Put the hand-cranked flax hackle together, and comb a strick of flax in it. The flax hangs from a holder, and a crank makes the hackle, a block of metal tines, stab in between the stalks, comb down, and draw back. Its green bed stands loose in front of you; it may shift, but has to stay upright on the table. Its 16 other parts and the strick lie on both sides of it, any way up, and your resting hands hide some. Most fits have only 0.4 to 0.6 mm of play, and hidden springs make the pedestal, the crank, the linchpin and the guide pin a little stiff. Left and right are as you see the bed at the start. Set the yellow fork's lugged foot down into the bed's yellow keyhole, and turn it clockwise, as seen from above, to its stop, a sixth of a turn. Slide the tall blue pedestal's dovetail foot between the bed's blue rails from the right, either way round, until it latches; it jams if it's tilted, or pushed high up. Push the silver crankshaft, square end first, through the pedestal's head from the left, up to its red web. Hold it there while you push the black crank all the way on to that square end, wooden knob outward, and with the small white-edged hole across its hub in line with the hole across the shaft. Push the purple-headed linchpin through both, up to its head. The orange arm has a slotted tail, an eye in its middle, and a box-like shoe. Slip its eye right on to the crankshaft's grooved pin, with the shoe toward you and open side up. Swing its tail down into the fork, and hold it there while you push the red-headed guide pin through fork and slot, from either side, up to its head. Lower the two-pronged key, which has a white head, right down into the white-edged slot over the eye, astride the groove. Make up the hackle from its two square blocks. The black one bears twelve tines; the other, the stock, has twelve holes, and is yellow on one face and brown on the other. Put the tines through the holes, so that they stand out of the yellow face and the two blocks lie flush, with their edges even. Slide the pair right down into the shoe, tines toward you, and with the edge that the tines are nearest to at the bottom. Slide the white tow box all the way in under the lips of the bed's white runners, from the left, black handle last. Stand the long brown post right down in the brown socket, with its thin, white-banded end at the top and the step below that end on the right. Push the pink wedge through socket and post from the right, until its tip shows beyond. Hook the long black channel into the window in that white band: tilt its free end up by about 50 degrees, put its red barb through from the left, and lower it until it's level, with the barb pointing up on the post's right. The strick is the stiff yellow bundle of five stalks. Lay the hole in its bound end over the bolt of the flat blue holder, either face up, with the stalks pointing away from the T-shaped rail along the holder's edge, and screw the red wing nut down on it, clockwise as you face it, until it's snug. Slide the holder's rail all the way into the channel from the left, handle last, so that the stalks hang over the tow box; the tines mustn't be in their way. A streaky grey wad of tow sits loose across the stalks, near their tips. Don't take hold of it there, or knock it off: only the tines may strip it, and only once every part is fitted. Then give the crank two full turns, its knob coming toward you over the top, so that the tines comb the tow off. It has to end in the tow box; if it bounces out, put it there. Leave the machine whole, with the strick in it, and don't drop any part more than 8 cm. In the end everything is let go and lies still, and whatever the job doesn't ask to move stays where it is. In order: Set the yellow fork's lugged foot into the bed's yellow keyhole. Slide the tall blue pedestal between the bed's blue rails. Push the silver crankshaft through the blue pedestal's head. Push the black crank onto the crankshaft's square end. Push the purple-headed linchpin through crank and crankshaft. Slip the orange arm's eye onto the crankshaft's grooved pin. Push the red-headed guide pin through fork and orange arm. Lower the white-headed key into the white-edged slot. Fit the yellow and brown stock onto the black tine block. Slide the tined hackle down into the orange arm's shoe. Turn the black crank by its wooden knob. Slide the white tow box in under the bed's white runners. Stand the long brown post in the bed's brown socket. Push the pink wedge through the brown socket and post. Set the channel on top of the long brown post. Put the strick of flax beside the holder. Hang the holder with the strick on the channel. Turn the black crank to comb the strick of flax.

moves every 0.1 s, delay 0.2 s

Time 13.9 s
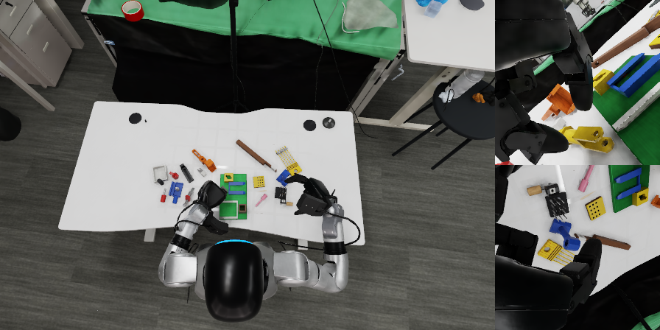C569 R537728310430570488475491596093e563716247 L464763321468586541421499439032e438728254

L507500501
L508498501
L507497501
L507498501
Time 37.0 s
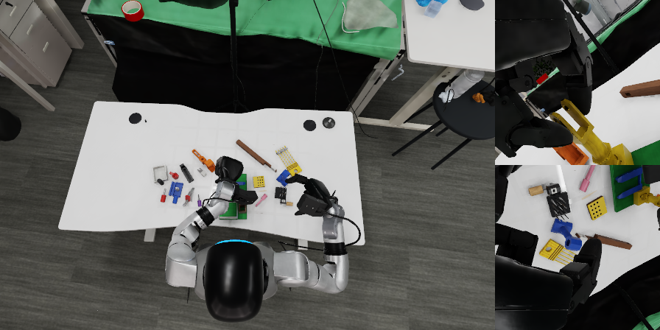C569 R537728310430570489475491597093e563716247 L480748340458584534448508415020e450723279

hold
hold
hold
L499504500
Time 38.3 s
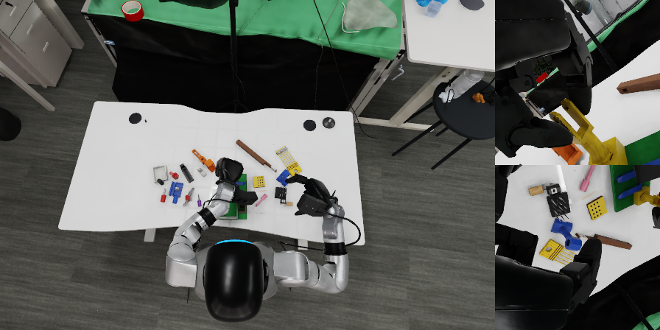C569 R537728310430570489475491597093e563716247 L480751341458584535448509415020e451724279

hold
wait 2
L500502499502499501490
L500504498505498502490
L500504498505506502490
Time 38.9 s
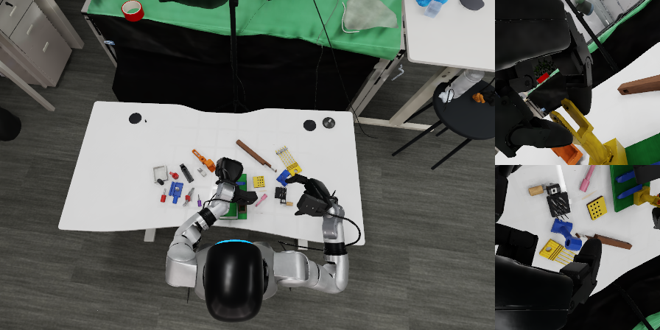C569 R537728310430570489475491597093e563716247 L480751341458584535449510415020e451724278

L500503499503516502490
L502503498500524501490
L502503498499524500490
L502502498498524500490
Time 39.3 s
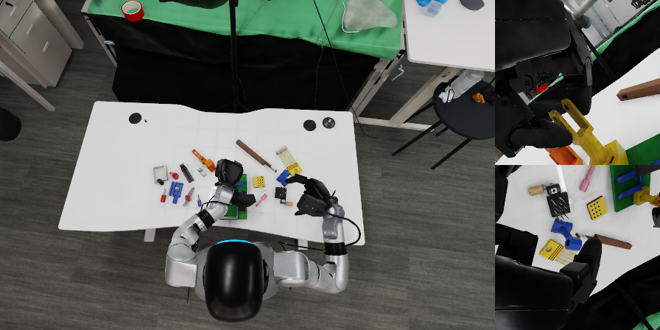C569 R537728310430570489475491597093e563716247 L480751341462581546437514424020e447724278

L502503498498524500490
L502503498498524500490
L501503498498524500490
L501503499497524500490
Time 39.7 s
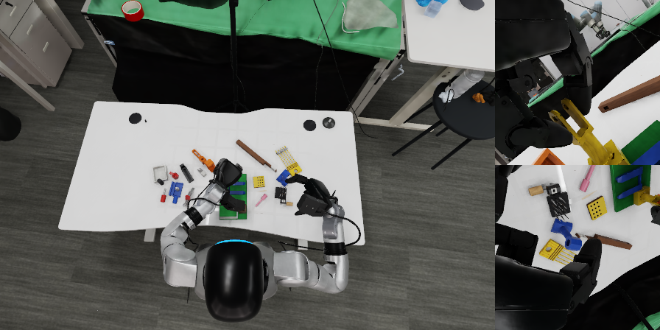C569 R537728310430570489475491597093e563716247 L480751341477580555417513446020e440720279

L501503499497524500490
L500503499497523500490
L500503498498523499490
L500504498498523499490
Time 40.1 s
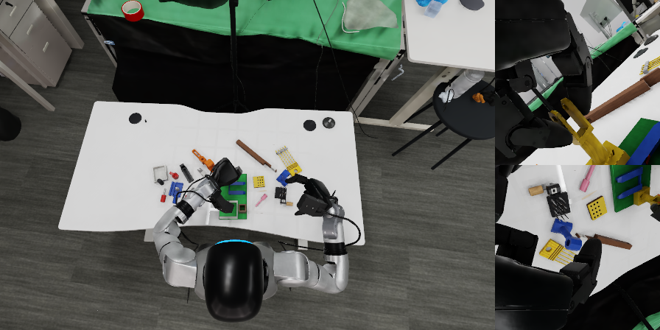C569 R537728310430570489475491597093e563716247 L481751341493580559405512472020e436715283

L499504498498523500490
L498503498498522501490
L498502499498520501490
L498502499497512500490
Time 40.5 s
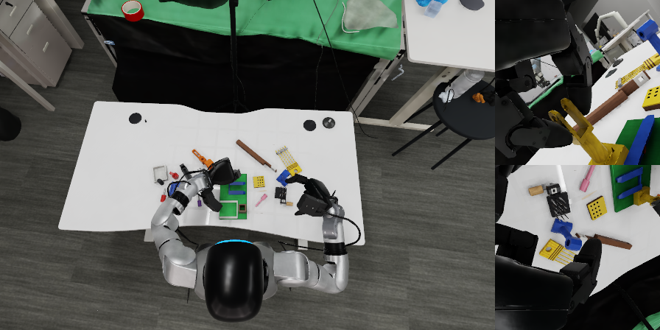C569 R537728310430570489475491597093e563716247 L481751340510580559401512501020e437710288

L497502499498505500490
L499502498
hold
hold
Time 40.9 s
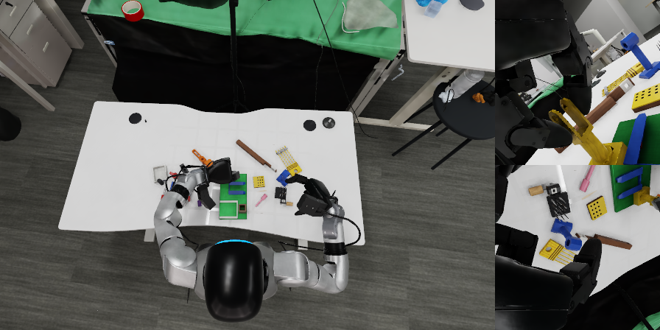C569 R537728310430570489475491597093e563716247 L480752340516581557401512511020e439707291

hold
hold
L499501499498499499533
L499501500498499499533
L499501500499499499526
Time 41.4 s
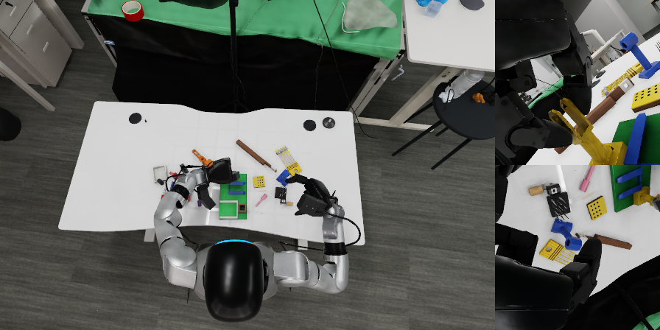C569 R537728310430570489475491597093e563716247 L481752340516581557401511512022e439707291

L496498504501498499517
L497497504501498499512
L498497503501499499509
L499498503500499500507
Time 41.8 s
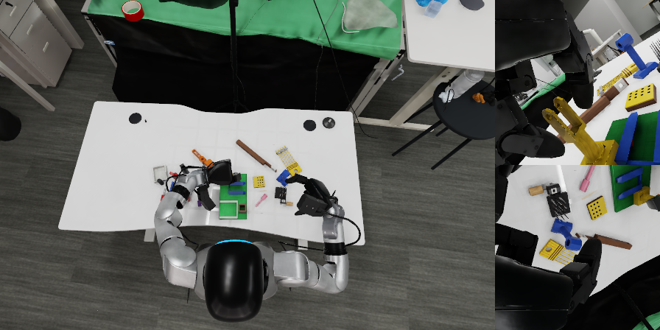C569 R537728310430570489475491597093e563716247 L481753339517582555401512512041e439708291

L499498502501499500506
L500499501500500500506
L502498500500500500506
L500495496500500500505
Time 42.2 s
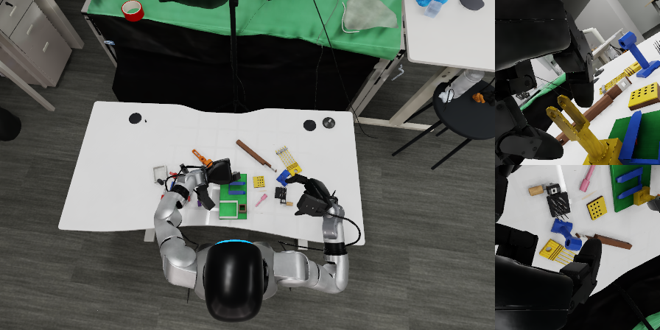C569 R537728310430570489475491597093e563716247 L480752340516582555401512511043e439707290

L498489492500500500505
L498486490500501500505
L501487489500501499505
L502492492500501499505
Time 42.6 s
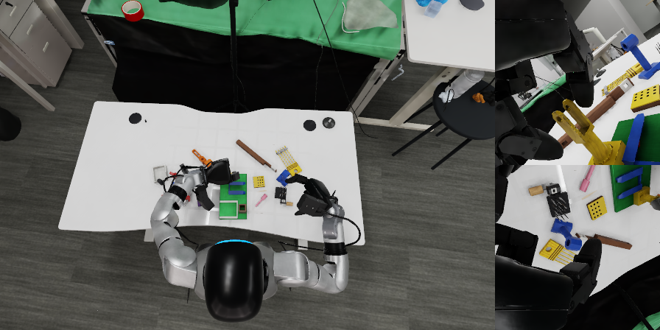C569 R537728310430570489475491597093e563716247 L479749338515582556401511511043e436707289

L502496496499501499505
L501498499500500500505
L500500500500500500505
L500499500500500500505
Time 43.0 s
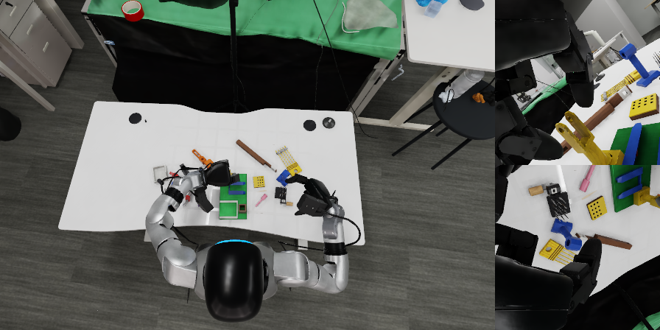C569 R537728310430570489475491597093e563716247 L479747336516582555401512512043e433706288

L500500500500500499505
L500500500500500499505
L500500500500500500505
L500501500500500500505
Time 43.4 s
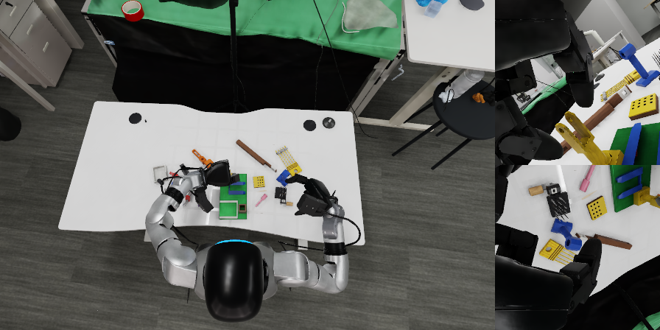C569 R537728310430570489475491597093e563716247 L479747337517581556401512512043e433706288

L500501500500500500505
R512500509501504498485 L500500500500500500505
R524500518502509496485 L500500500500500500505
R524499519503509496489 L500500500500500500505
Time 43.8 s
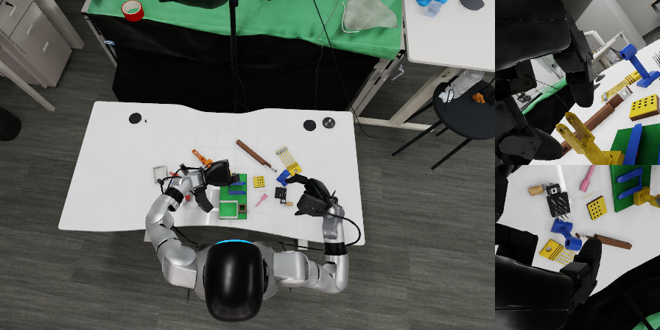C569 R538728310430570489476491597092e563716248 L479747337517582555401512512043e433706288

R526499520503510496473 L500500500500500500505
R529499522504511496476 L500500500500500500505
R533498524504512495484 L500500500500500500505
R534499524504512495471 L500500500500500500505
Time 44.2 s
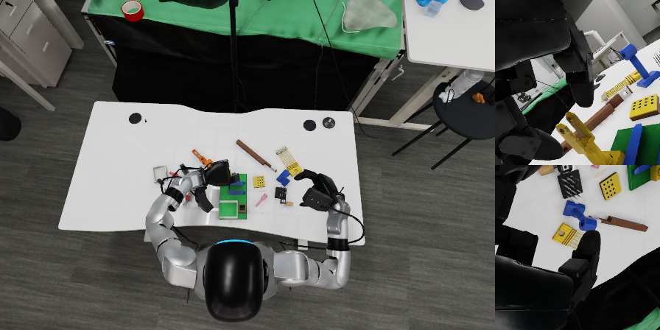C569 R547728318433574500488489599066e564715251 L479747337517582556401512512043e433706288

R535499525504513495476 L500500500500500500505
R533500524504512495484 L500500500500500500505
R520512524503511496481 L500500500500500500505
R508524524503510496485 L500500500500500500505
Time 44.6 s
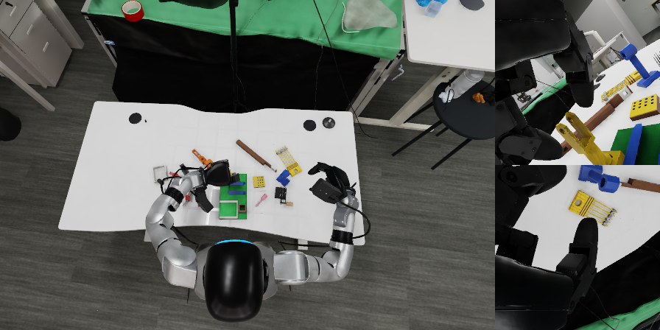C569 R559728326438577514502484599039e564715257 L479747337517582556401512512043e433706288

R501523519502507497490 L500500500500500500505
R491524512501503497500 L500500500500500500505
R482526509 L500500500500500500505
R476528508 L500500500500500500505
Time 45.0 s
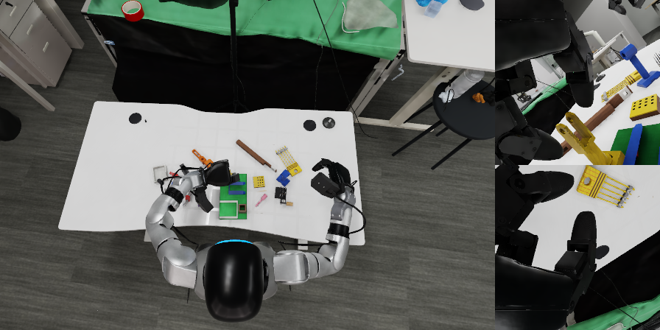C569 R560736333442579521511482598025e562717261 L479747337517581556401512512043e433706288

R475529509 L500500500500500500505
R475529509 L500500500500500500505
R475528509 L500500500500500500505
R484517506 L500500500500500500505
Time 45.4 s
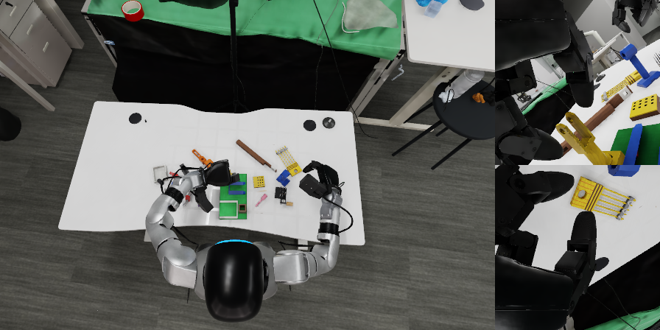C569 R552747335442579521512482598025e558721262 L479747337517581556401512512043e433706288

R486514505 L500500500500500500505
R485513506 L500500500500500500505
R483514506 L500500500500500500505
R486511506 L500500500500500500505
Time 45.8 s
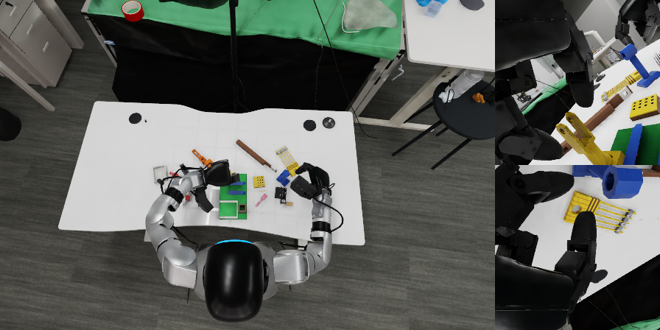C569 R547754336443579521512482598025e554723264 L479747337517581556401512512043e433706288

R489506505 L500500500500500500505
R490505504 L500500500500500500505
R490504504 L500500500500500500505
R490504504 L500500500500500500505
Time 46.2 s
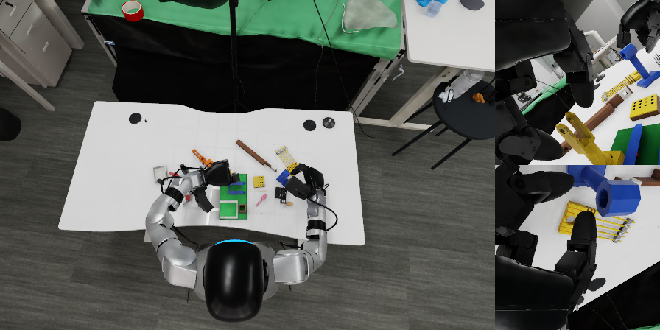C569 R545758337443580521512482598025e552725265 L479747337517581556401512512043e433706288

R490504504 L500500500500500500505
R489504504 L500500500500500500505
R489504505 L500500500500500500505
R491501504 L500500500500500500505
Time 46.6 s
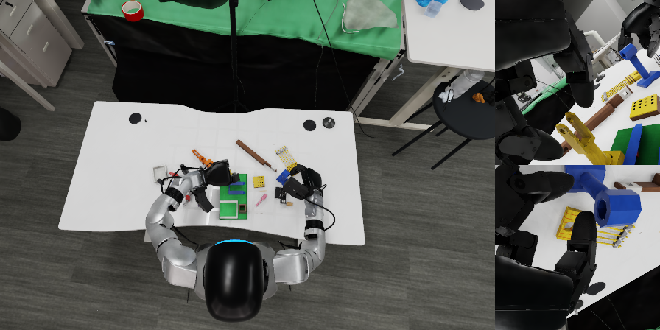C569 R543761337443580521512483598025e551725266 L479747337517581556401512512043e433706288

R493499504 L500500500500500500505
R494498503 L500500500500500500505
R494498503 L500500500500500500505
R494497503 L500500500500500500505
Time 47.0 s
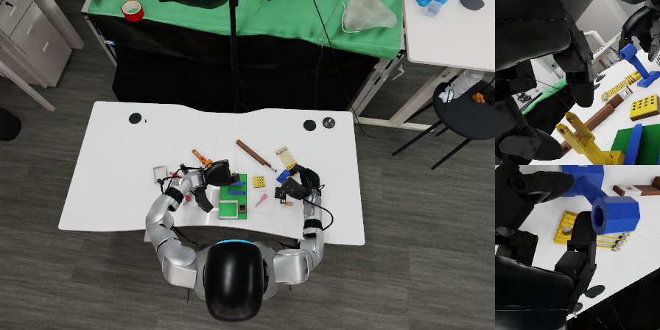C569 R542762337444580521512483598025e550725267 L479747337517581556401512512044e433706288

R494497503 L500500500500500500505
R495497503 L500500500500500500505
R497498502 L500500500500500500505
R498498501 L500500500500500500505
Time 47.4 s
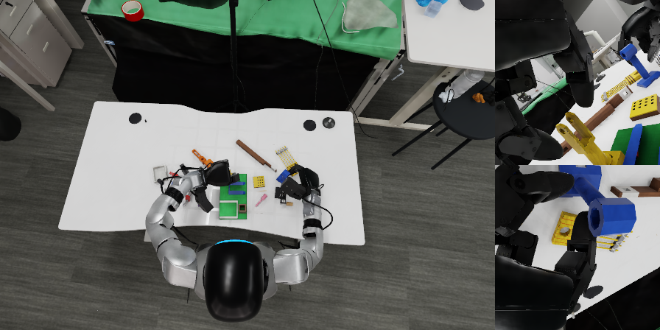C569 R541762338443580521511482598025e550725267 L479747337517581556401512512044e433706288

L500500500500500500505
L500500500500500500505
L500500500500500500505
L500500500500500500505
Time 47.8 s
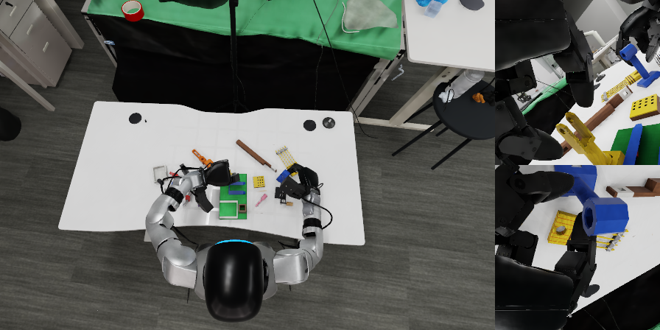C569 R541761338443579521510481598025e550725267 L479747337517581556401512512044e433706288

R496506502500499501500 L500500500500500500505
R491512503 L500500500500500500505
R491515503 L500500500500500500505
R492514502 L500500500500500500505
R496509501500499500476 L500500500500500500505
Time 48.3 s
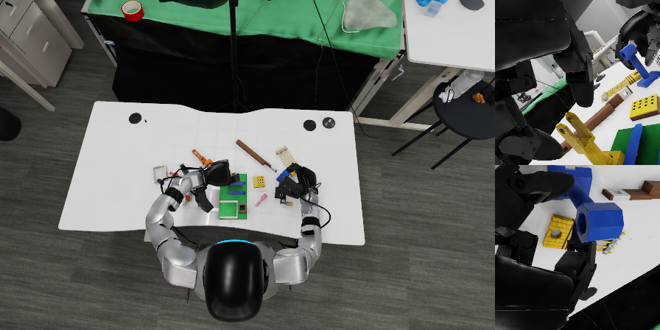C569 R538764339442579521510481598025e549725269 L479747337517581556401512512044e433706288

R498504500500499500476 L500500500500500500505
R500502499500499500486 L500500500500500500505
R501502499499500500488 L500500500500500500505
R500502499499500500488 L500500500500500500505
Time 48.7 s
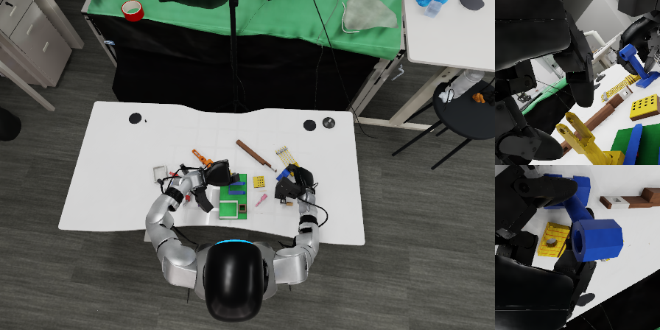C569 R537766340442579521509480598016e547725271 L479747337517581556401512512044e433706288

R501502499499500500488
R501492499
R501483499
R500475500
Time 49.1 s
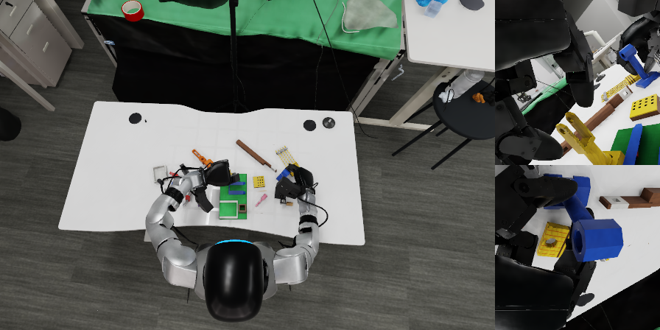C569 R537765340442579520508482598016e548725270 L479747337517581556401512512044e433706288

R501471503
R501480502
R501489501
R502496501
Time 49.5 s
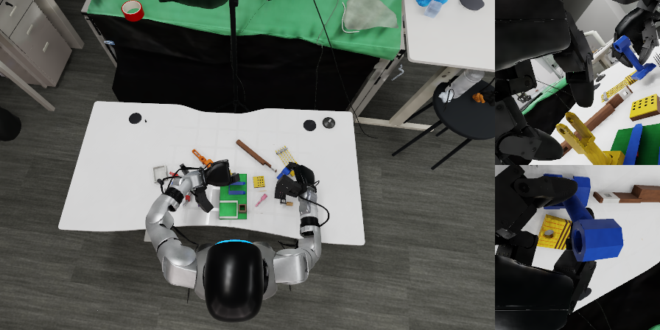C569 R537758339442579519508482598016e549726268 L479747337517581556401512512044e433706288

R502497501
R502498501
R502498501
R502498500
R501498500
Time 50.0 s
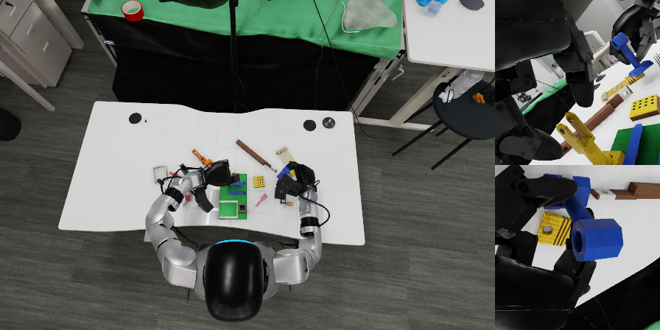C569 R537758340442579520509482598016e549726267 L479747337517581556401512512044e433706288

hold
hold
hold
hold
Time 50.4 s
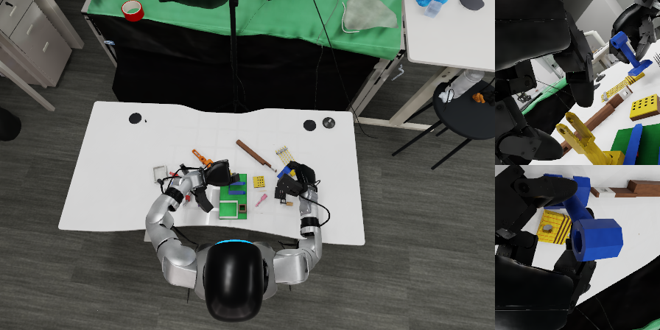C569 R537757340442579520509481598016e550726267 L479747337517581556401512512044e432706287

L496488490498499500500
L493475481495497500500
L494477480486493498500
L498487484478490496500
L496498489473486496500
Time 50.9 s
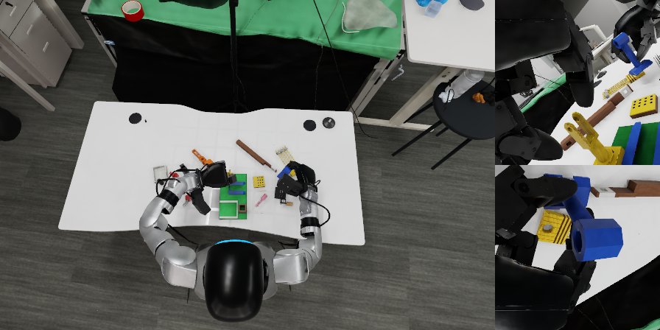C569 R537757340442579520509481598016e550726267 L476742332513585551401511506044e429705285

L492502491471485496500
L490504493471484496500
L491504493471484496500
L492503493471484496500
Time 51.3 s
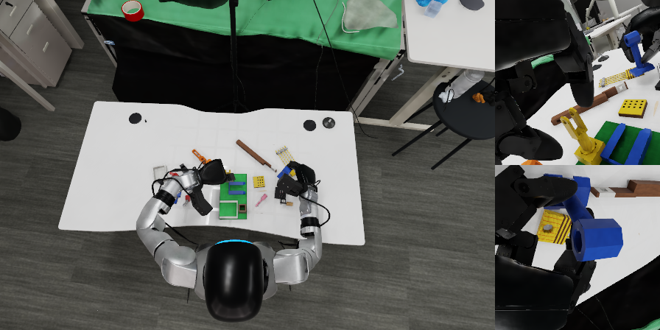C569 R537757340442579520509481598016e550726267 L474743329509597523402513484044e428704284

L492503493471484496500
L492503494471484497500
L491503494471483497500
L491504494471483497500
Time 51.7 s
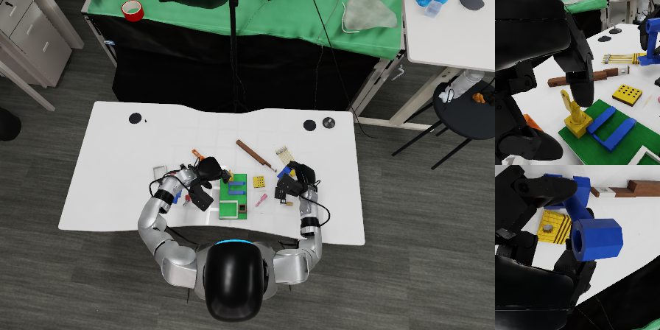C569 R537757340442579520509481598016e550726267 L471745327510599490408506462044e429705285

L491504494472483497500
R493495506500489500490 L491505493471484497500
R486491511500478500490 L490504493471484497500
R478491511499471500490 L490504494471483497500
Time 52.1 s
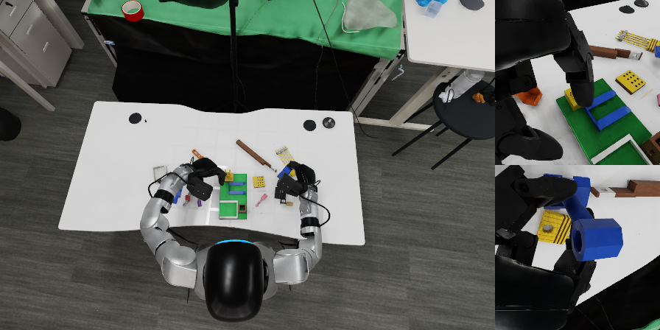C569 R537756340441579519506481598016e550724270 L467747324517590460417491445044e430706285

R474495506498469500490 L490504494472483497500
R468506491498471500490 L490505493471483497500
R462516478498473500490 L490505493471484497500
R456523470498475499490 L491504494474485498500
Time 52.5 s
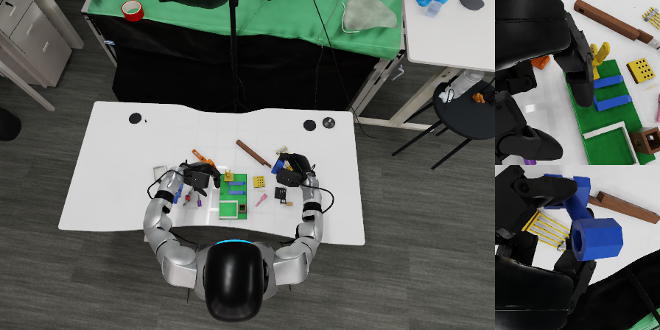C569 R528753344438579498472481594016e548719280 L464749322530571437429473435044e432708286

R455520471500476499490 L491504495477486498500
R461517475501480499490 L494501498486491499500
R466515478500482500490 L497500499493496499500
R471508487500489500490 L498498501
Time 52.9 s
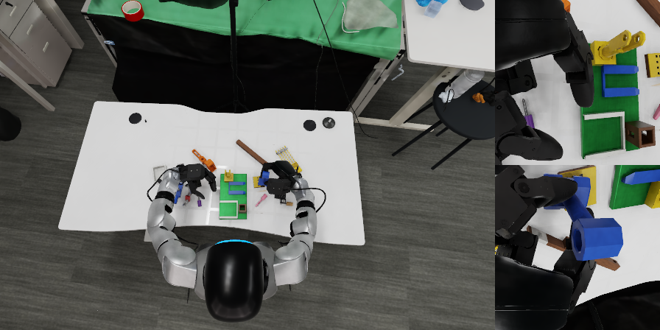C569 R514761333442579479447483583016e544720283 L462751320543551425439456434044e434709286

R474505492500493500490 L500498501
R484501498
R491500500
R496500500
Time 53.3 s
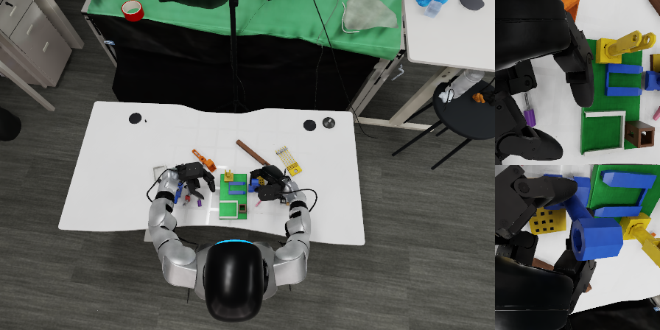C569 R505763330444578474439482577016e541721283 L461751320545549425439455434044e434709287

R496499500
R497499500
R497500499
R498501500
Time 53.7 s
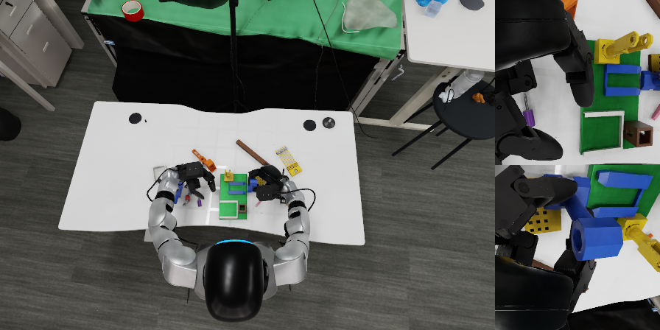C569 R505763330444579474439482577016e540721284 L461750320544549425439455435044e434709287

hold
hold
hold
hold
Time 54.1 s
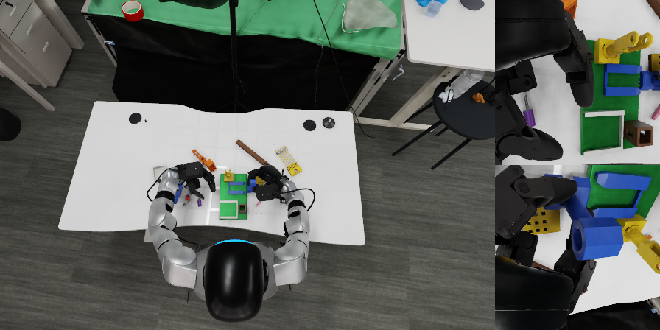C569 R505763330444579473439483577016e540721284 L461750320544549425439455435044e434709287

R496499500
R493498500499499500490
R493498500
R491499499
R492500499
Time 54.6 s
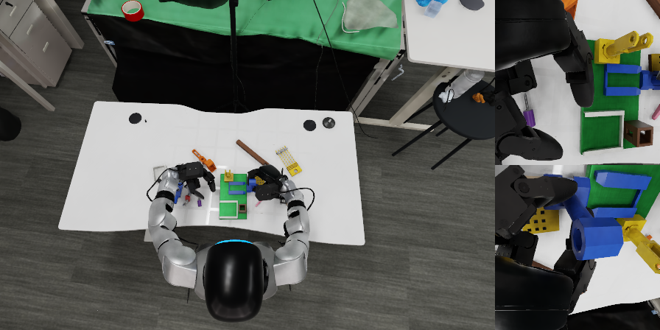C569 R503763330445579473438483577016e540721284 L461750320544549425439455435044e434709287

R495501500
R495501499
R493501499
R494501500
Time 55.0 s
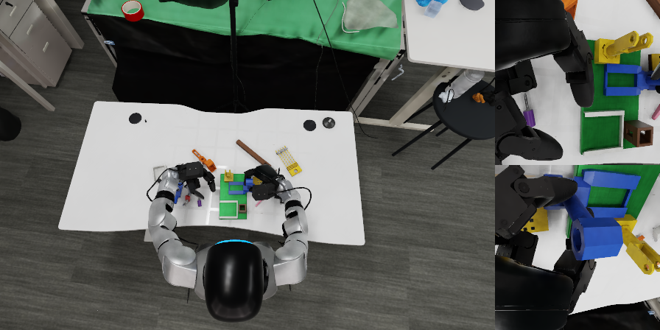C569 R501762330444578472438483577016e539722283 L461750320544549425439455435044e434709287

R494501500
R494501500
R494501500
R493501500
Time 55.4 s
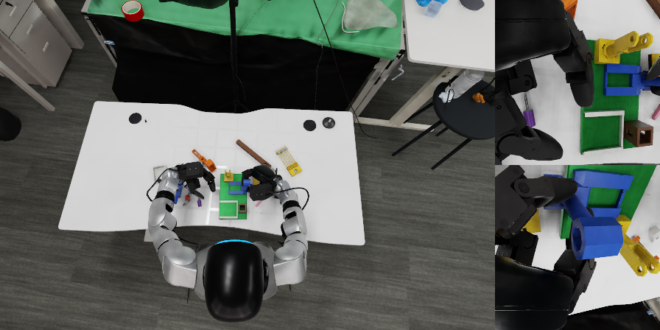C569 R498763330444578472438483577015e538722283 L461750320544549425439455435044e434709287

R492501500
R493501499
R493501500
R492501500
